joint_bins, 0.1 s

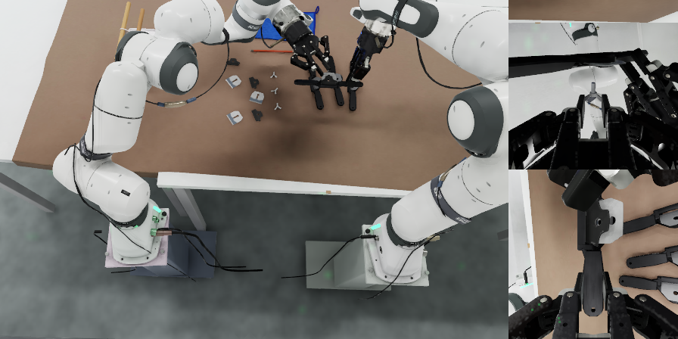R joints 28 -3 -14 -123 19 99 -76, 399 -232 156, -41 23 -88, 90 -4 -43, 24. L joints -29 50 -15 -68 -64 79 -51, 408 -143 193, -80 -59 -11, 56 -80 18, 23. Camera -299 25 1114, 37 2 -93, 7 -100 1

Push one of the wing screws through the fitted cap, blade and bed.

128 128 128 128 128 128 128 1 128 129 128 128 128 129 129 0
